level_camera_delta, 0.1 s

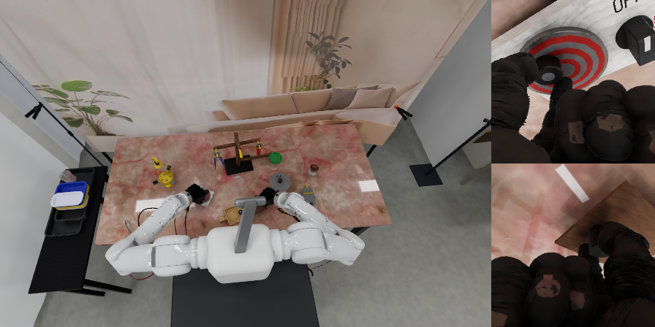R 62 1385 555, -42 87 -25, 51 0 -86, 18, tips 15 -131 195, 10 -162 195, 8 -122 129, 21 -120 123, 32 -118 111. L -273 1378 583, 29 95 -9, 26 1 97, 29, tips -9 121 189, -9 165 191, -1 122 125, 9 123 120, 18 125 100. Camera 1426, -1 86 51, 100 2 0

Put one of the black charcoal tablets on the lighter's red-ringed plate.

R500500500500500500488t499500500i500499500 L500499500500500500503t500500500i500500500
